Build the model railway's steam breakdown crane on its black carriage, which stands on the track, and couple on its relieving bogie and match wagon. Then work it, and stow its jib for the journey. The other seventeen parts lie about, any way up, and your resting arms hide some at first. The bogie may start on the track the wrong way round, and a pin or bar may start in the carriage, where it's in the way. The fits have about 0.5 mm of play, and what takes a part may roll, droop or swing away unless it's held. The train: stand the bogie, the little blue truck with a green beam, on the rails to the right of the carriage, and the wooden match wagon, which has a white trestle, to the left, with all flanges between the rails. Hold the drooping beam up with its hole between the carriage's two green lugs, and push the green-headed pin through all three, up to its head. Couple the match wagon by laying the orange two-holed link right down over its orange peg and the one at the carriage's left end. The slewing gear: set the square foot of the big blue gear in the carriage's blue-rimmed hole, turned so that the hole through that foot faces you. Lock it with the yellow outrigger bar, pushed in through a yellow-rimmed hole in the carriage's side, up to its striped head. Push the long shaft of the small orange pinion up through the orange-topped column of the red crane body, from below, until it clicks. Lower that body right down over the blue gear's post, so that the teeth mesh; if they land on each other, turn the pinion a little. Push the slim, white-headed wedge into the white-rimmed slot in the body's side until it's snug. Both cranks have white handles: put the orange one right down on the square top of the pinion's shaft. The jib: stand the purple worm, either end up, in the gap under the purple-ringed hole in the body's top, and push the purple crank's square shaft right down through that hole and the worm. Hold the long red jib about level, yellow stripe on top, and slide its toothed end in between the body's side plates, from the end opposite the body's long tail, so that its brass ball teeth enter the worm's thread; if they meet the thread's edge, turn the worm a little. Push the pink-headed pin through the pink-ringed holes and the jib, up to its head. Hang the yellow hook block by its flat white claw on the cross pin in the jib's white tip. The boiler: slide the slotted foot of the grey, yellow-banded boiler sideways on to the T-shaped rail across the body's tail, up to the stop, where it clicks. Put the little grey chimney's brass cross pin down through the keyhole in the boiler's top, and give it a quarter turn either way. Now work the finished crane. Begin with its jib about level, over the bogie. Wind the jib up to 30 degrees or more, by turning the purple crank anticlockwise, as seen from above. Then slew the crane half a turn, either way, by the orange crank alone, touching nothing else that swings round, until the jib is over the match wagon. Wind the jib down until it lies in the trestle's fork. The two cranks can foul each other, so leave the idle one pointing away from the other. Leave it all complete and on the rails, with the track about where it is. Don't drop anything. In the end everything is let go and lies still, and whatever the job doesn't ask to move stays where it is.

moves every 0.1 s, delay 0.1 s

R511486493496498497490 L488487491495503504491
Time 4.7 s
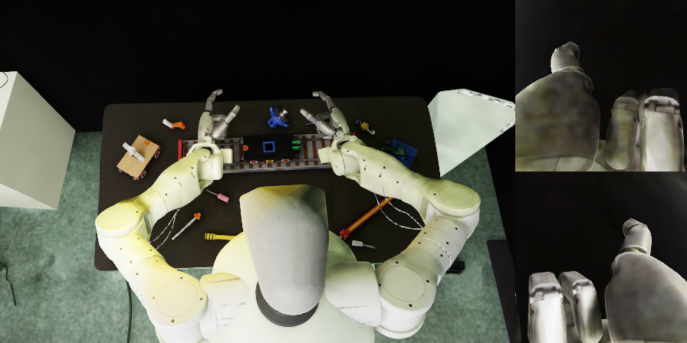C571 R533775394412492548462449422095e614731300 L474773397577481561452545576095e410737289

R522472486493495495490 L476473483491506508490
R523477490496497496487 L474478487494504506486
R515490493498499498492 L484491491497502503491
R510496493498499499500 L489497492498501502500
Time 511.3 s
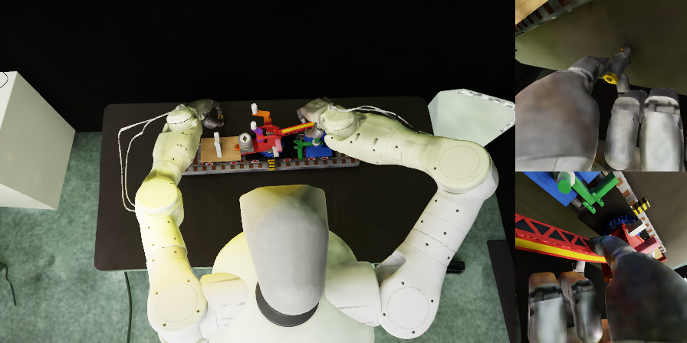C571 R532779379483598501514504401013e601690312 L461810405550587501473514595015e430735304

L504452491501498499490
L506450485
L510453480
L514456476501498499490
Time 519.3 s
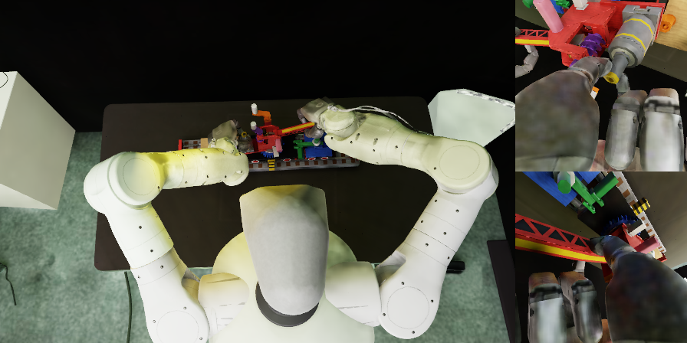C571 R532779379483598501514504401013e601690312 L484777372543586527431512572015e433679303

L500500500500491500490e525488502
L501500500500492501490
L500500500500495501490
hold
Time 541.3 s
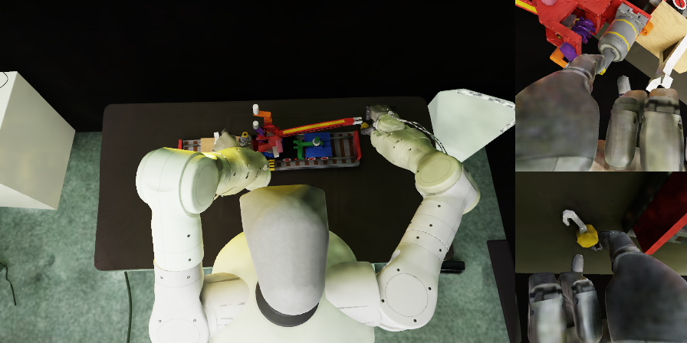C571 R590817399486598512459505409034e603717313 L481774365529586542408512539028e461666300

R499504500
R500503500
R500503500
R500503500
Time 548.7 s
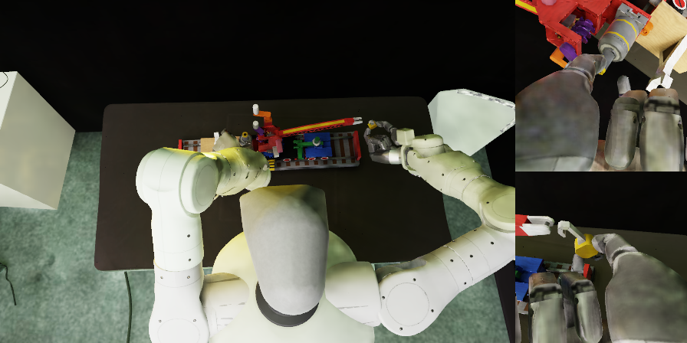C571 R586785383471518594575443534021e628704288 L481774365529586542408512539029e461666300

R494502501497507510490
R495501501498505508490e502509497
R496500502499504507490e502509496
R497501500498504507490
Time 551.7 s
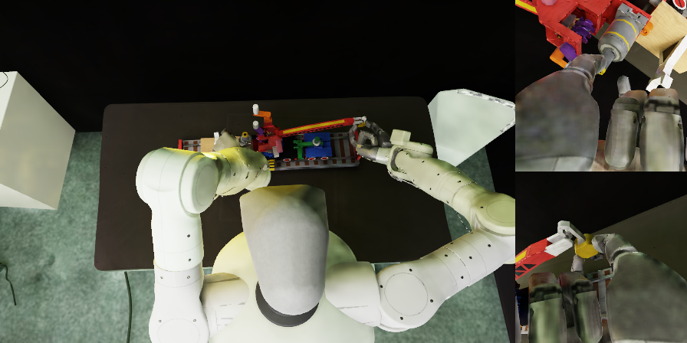C571 R577786384482518597595477522021e629713287 L481774365529586542408512539029e461666300

R496500500
R496500500
R496500500
R496500500
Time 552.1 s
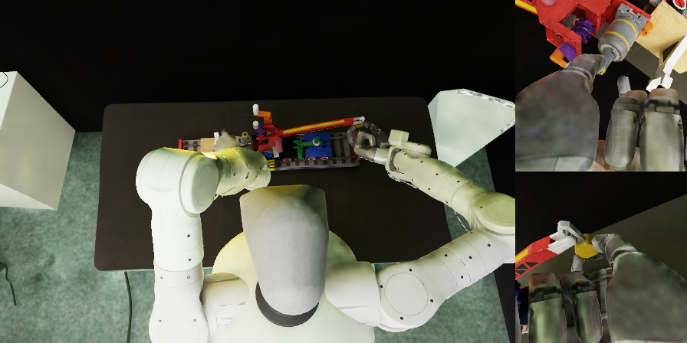C571 R575786384482518597595477522021e629714287 L481774365529586542408512539029e461666300

R496500500e501506496
R498499500e502506496
hold
hold
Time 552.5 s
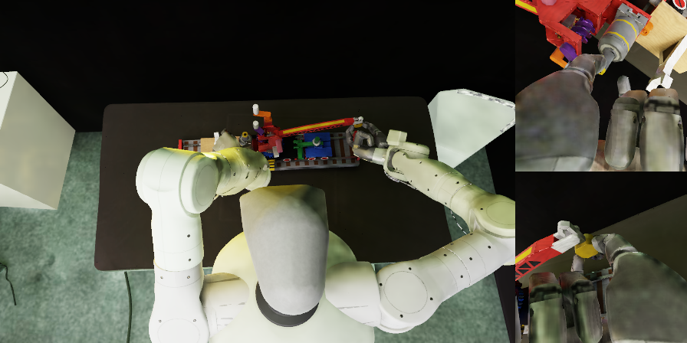C571 R575785384482518597595477522021e629715287 L481774365529586542408512539029e461666300

hold
R500502500
R500503500
R499503500
R499502500
R499503500
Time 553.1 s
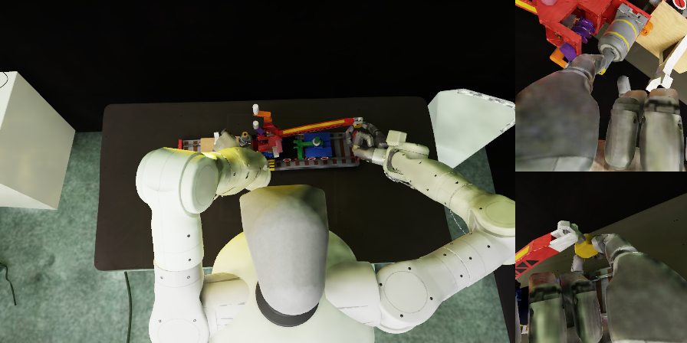C571 R575786384482518597595476522021e629715287 L481774365529586542408512539029e461666300

R500503500
R500503500
R499503500
R499503500
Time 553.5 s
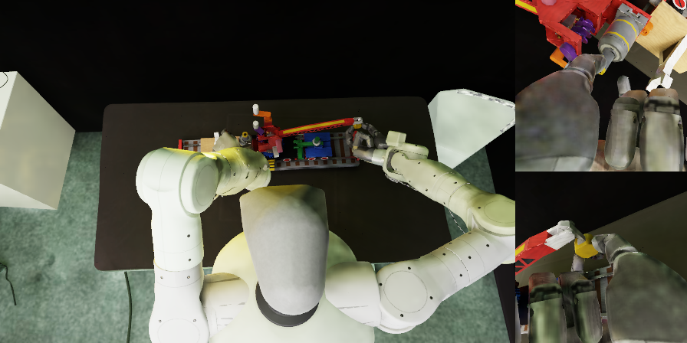C571 R574788384482518597595476522021e628716287 L481774365529586542408512539029e461666300

Re501505497
Re501505496
R501501499
R500500500
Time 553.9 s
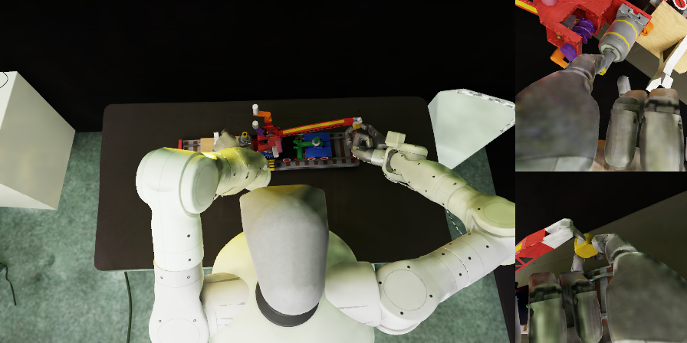C571 R574788384482518597595477522021e628717287 L481774365529586542408512539029e461666300

hold
hold
hold
hold
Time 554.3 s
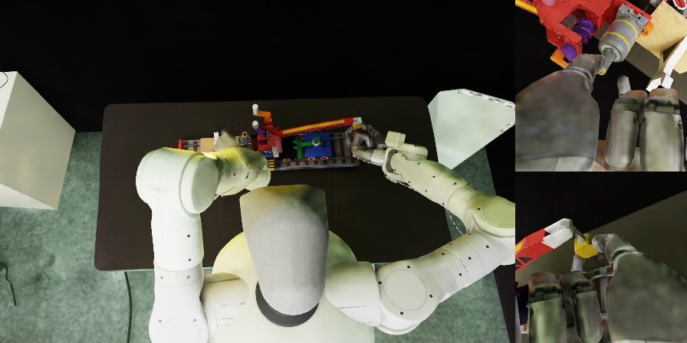C571 R574788384482518597595477522021e628717287 L481774365529586542408512539029e461666300

R500500500500500500514
hold
R500500500500500500496
R500500500500500500489
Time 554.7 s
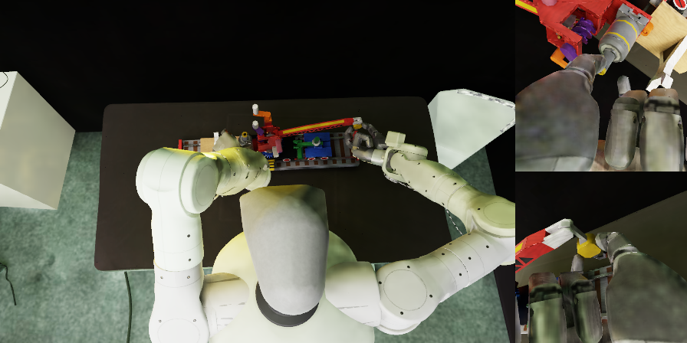C571 R574788384482518597595477522026e628717287 L481774365529586542408512539029e461666300

R500500500500500500494
hold
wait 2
R500499499500500500511
R500499499500500500511
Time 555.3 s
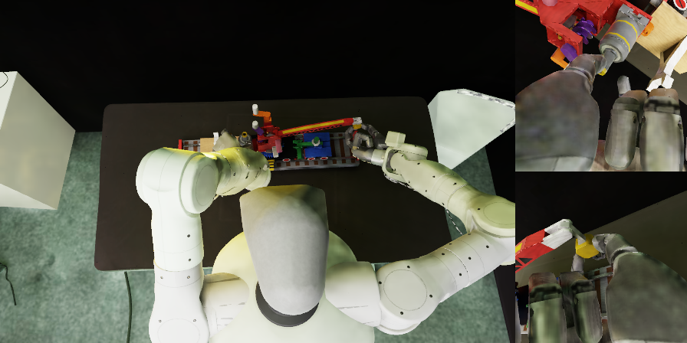C571 R574788383482518597595477522023e629717287 L481774365529586542408512539029e461666300

R501498500500500500513
R501497499500500500510
R500498499500500500505
hold
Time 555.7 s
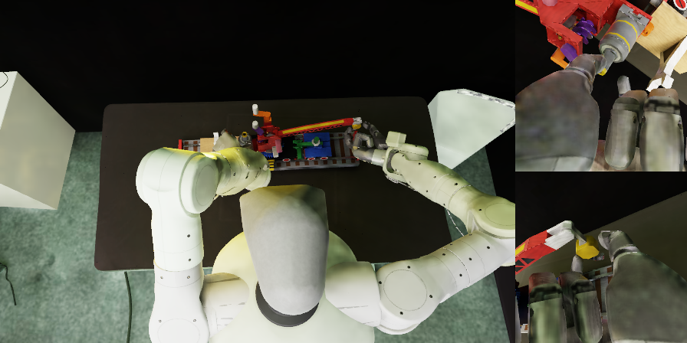C571 R574787383482518597595477522035e629717286 L481774365529586542408512539029e461666300

R500496497
R500492494
R501487490
R501484487
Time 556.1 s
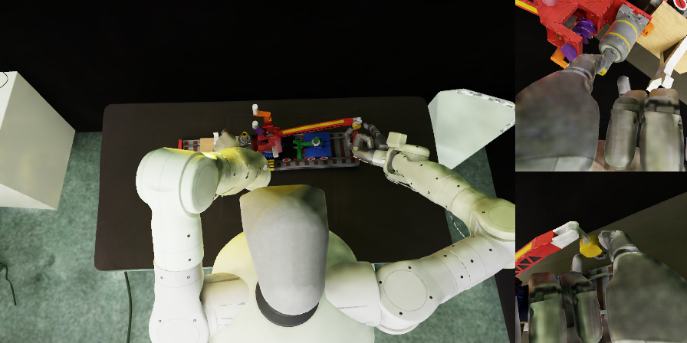C571 R574784381481518597595477522035e630715284 L481774365529586542408512539029e461666300

R501490492
R501497498
hold
hold
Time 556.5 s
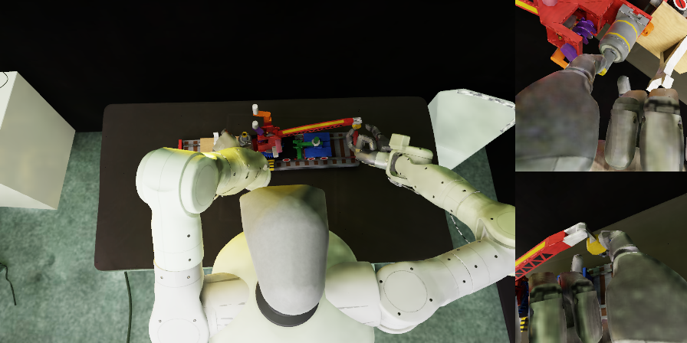C571 R575782379482518597595477522035e632714280 L481774365529586542408512539029e462665300

R499496496 L501498501500502501500
R497492492 L501496501500504501500
R498490490 L500495500500504501500
R498489490 L500495500500504502500
R498489491 L501495501500505502500
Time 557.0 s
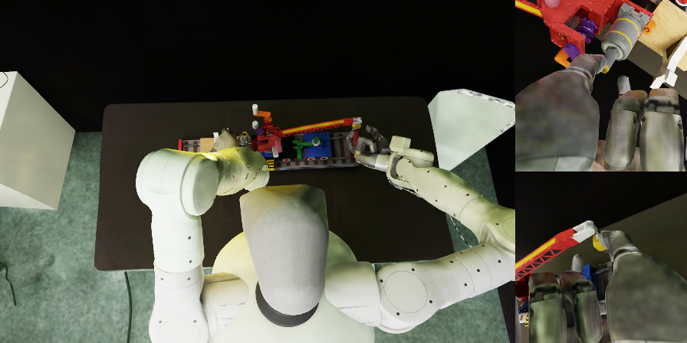C571 R574778375482518597595477522035e634712277 L481772366529587541411510544029e462664298

R498490491 L501496501500504501500
R498490490 L501495500500504501500
R499493493 L500496500500504501500
R497494493 L500497501501504501500e494499500
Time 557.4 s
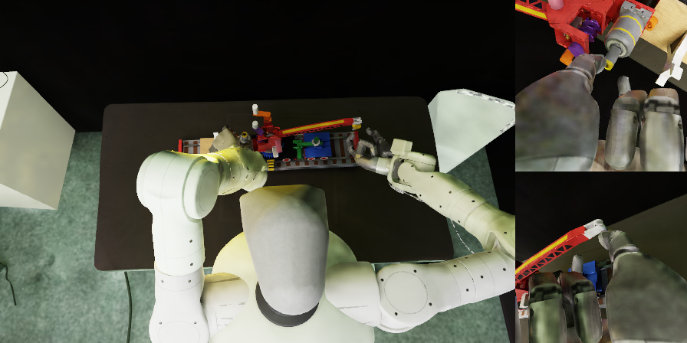C571 R573774372482518597595477522035e635711272 L481770366530587539413508549029e462662297

R494494490500499500500 L501497501500504502500e493499500
R494493489 L501497500500504502500
R494494490501499501500 L501497500500505501500
R493494490 L501498500500505501500
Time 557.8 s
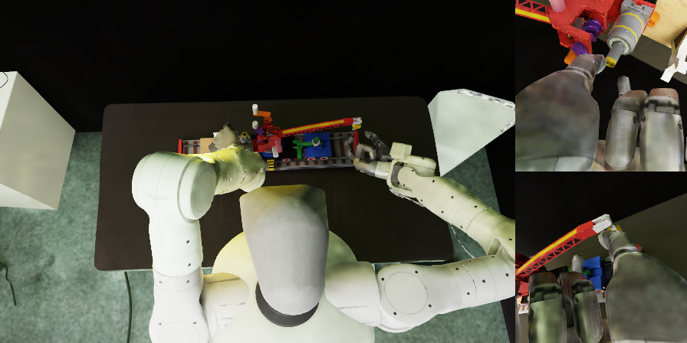C571 R570771367480517596594477524035e636710269 L482769366531588537417506555029e461661296

R493494489500500502500 L501497501500505502500
R494493490 L501497501500505502500
R496495493 L500498501500504501500e492500500
R494497493501500501500 L501498500500504501500e490500501
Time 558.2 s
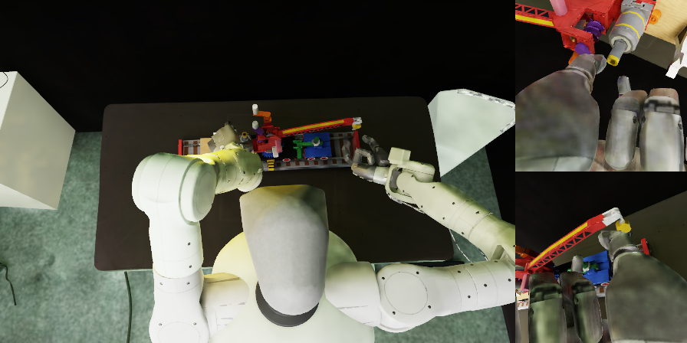C571 R568769363480517596595479524035e637710266 L482768366531589535421504561029e461660295

R491497491 L501497500500504501500
R490498490 L501497501500504502500
R491498491501500501500 L501497501500505502500
R491498491501499502500 L501497501500505502500e493499500
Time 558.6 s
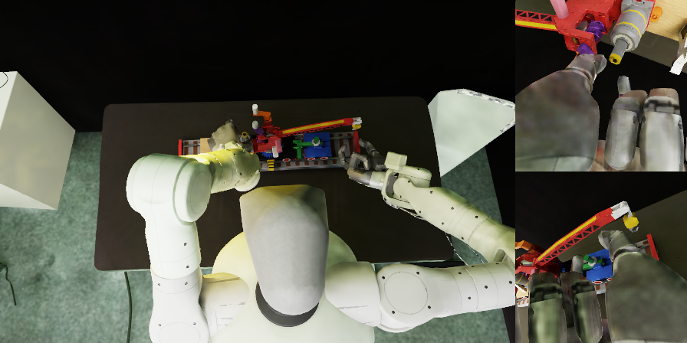C571 R564768359479516597595480524035e637709264 L483767367531589532424503565029e459660295

R490498490 L501497501500505501500e491500500
R490498490 L501498500500504501500
R493498493500500501500 L501498500500504501500
R492500494 L501498501500504501500
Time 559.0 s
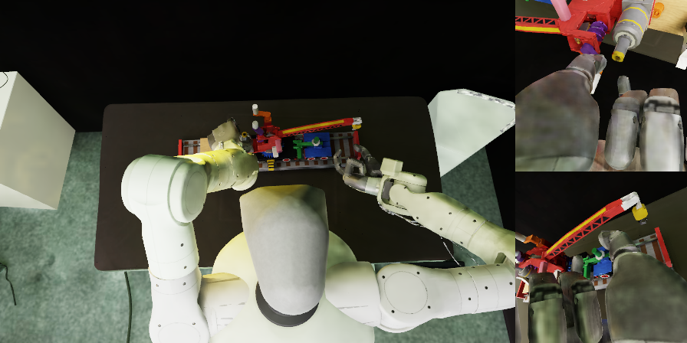C571 R560767355478515596595481525035e637709264 L483766367531590530429501570029e458659294

R490501492500500502500 L501498501500504502500
R488501492 L501497501500505502500e492500500
R488500492500500502500 L502497501500505502500e489500501
R488501492 L501498501500504501500
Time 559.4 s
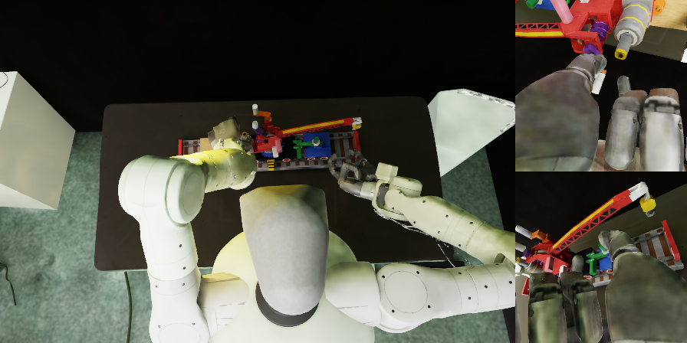C571 R556767352477514596595483525035e637710264 L484765367531591528434499575029e457659294

R489501492500501502500 L501498501500505501500
R488501492 L501497501500505501500
R491501494 L501497501500504501500
R491502495500500501500 L501497501500504502500
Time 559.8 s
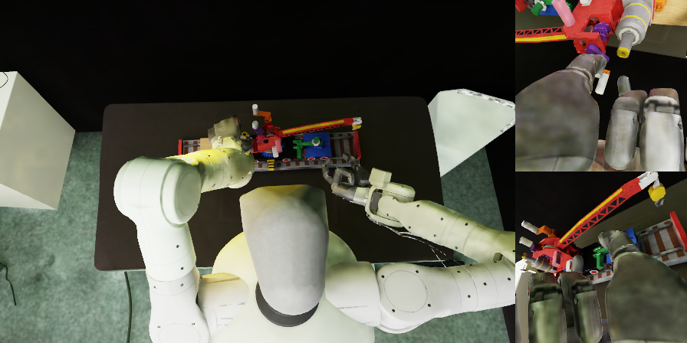C571 R551768349478514596596485524035e637710266 L484764368531591526439498579029e455658293

R489502494500500502500 L502498501500504502500e493501500
R487503494 L502498501500505501500e490501501
R487503494500500502500 L501498501500504501500
R487503494 L501497501500504502500
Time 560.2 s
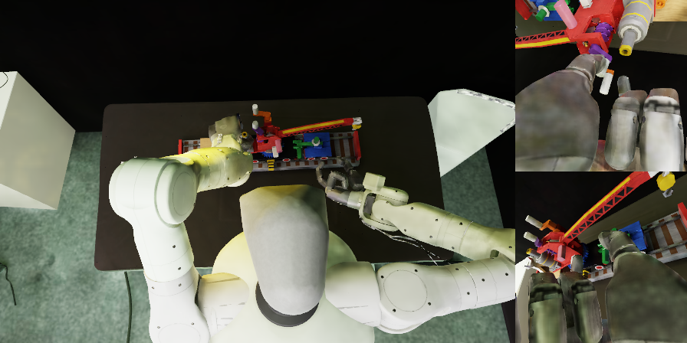C571 R547769346478514596596487524035e636712269 L485763368531592524444497583029e453658293

R487503494500500502500 L502497501500505502500
R487503494 L502497502500505501500e492501500
R490502495 L501498501500504501500e490502501
R490503496500500502496 L500499501500504501500
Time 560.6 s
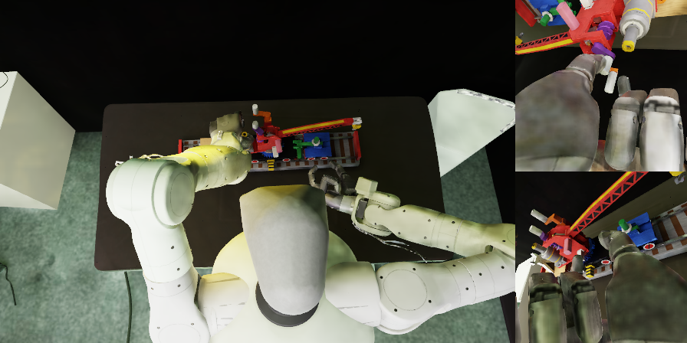C571 R542770343477513596596489524035e635713273 L485762368530593522450496586029e452658293

R488505497 L501498501500504502500
R487505497499501502500 L502498501500504502500
R487505496499501502500 L502498501500505501500
R486505496500500502500 L502498501500505501500e492501500
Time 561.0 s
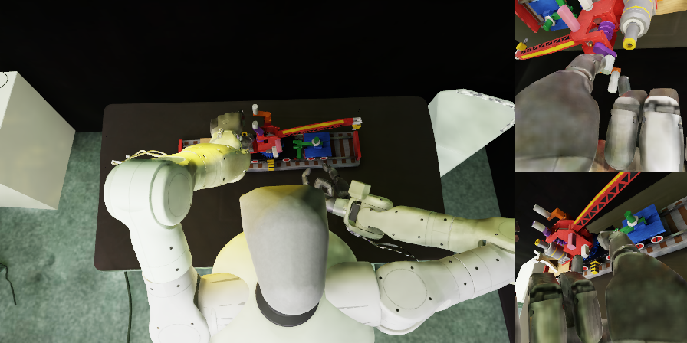C571 R537772342478513597597492523034e633716277 L486761369529594520456495590029e451658292

R487505497500500502500 L501497502500505502500e491501501
R487505497499501502500 L501498501500505502500
R490504497 L501498501500504501500
R490504499500501502500 L501498501500504501500
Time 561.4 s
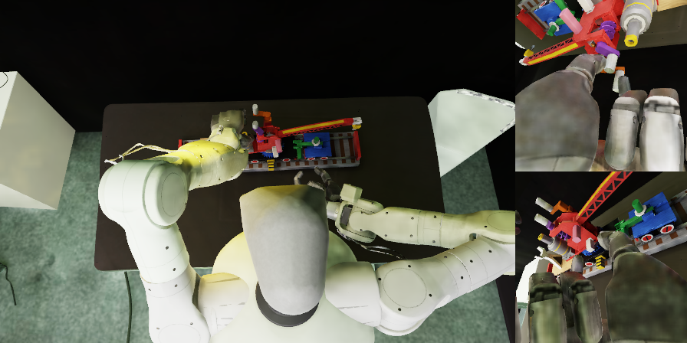C571 R532774340478514597597495523034e630719283 L487761369528594517462494592029e450658292

R488506501499501503500 L502498501501504501500
R487506501499500503500 L502498501500504502500
R487506501499501502500e493513509 L502498502500505502500e492502501
R487506501499501502500e492514509 L502498502500505501500e489503502
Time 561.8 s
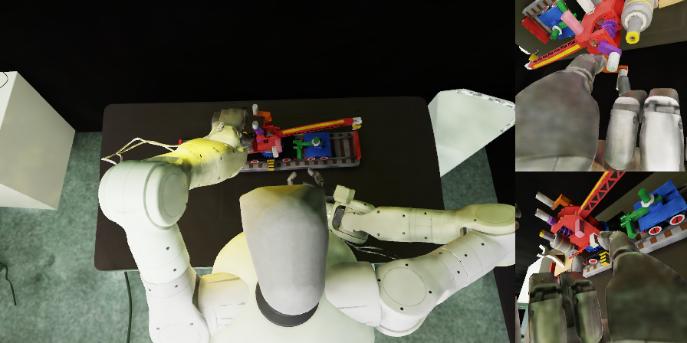C571 R527776341479514597598498521034e627722287 L487760370527595516469493595029e449658292

R487507500499501503500 L501498501500504501500
R487506501499501503500 L502498501500505502500
R490504501 L501499501500504501500
R492504504499501502500 L501499501500504501500e493502501
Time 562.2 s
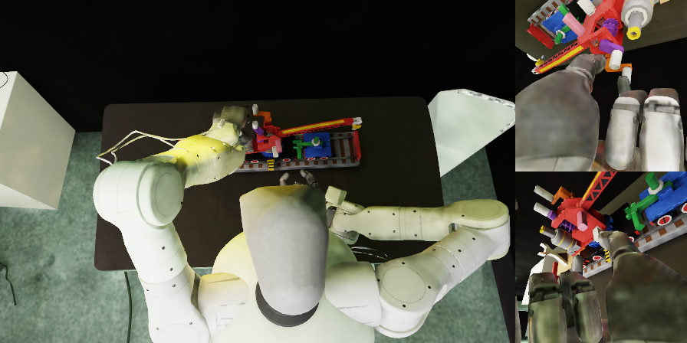C571 R522779341479515597598502521034e623727291 L488759370526595514475493597029e447658292

R492506507499501503500 L501498501500505502500e492503501
R490507508499501503500 L501498501500504502500
R490507508499502503500 L502499501500504501500
R490506508499502503500 L502499502500505501500
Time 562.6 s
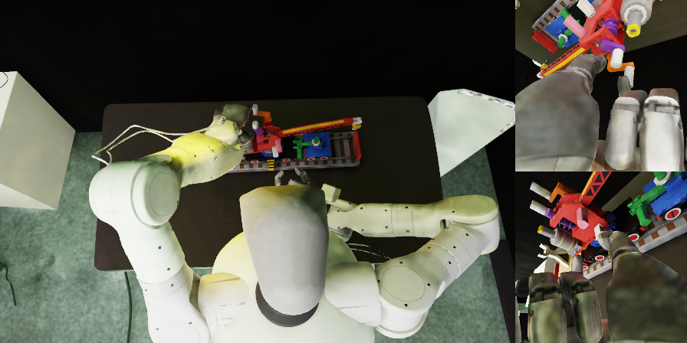C571 R518782344481515597598506518034e620730294 L489758371525596512482492598029e445659292

R491506508499501503500 L502499502500505502500
R491506508498501503500 L502498501500505502500e492503501
R493504506e495512499 L501499500500504501500e489504501
R495503508e497511497 L500499501500503501500
